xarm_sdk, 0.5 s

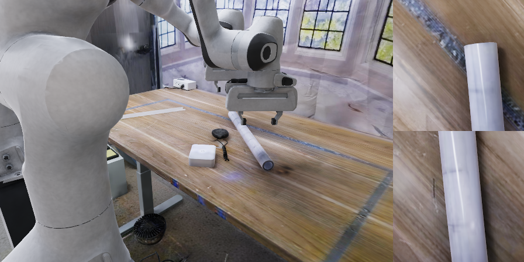R 556 -214 128, 0 -1 -100, 73 -69 0, 78. L 725 36 150, 1 -2 -100, 72 -69 2, 78. Camera -106 -632 418, 64 66 -39, 72 -69 0
right.set_servo_cartesian([556.0, -214.2, 127.7, 179.8, 0.3, 46.5])
right.set_gripper_position(849)
left.set_servo_cartesian([725.3, 35.9, 149.7, 178.9, 0.7, 46.3])
left.set_gripper_position(849)

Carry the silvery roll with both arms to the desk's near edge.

right.set_servo_cartesian([564.7, -213.2, 96.6, 179.9, 0.3, 51.5])
right.set_gripper_position(850)
left.set_servo_cartesian([747.5, 27.5, 105.6, 179.9, 0.0, 51.5])
